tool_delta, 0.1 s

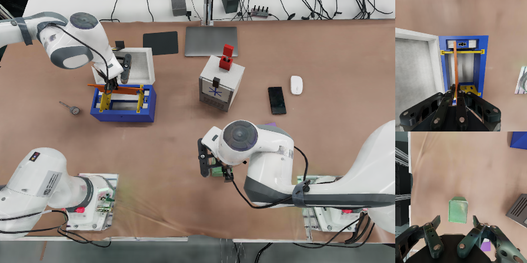R 81 744 122, 1 100 0, -11 0 99, 85. L -391 766 469, -16 99 -1, -2 -1 -100, 6. Camera 933, -2 95 31, 100 2 0

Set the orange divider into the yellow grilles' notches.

R500500500500500500499 L506497502502501500494
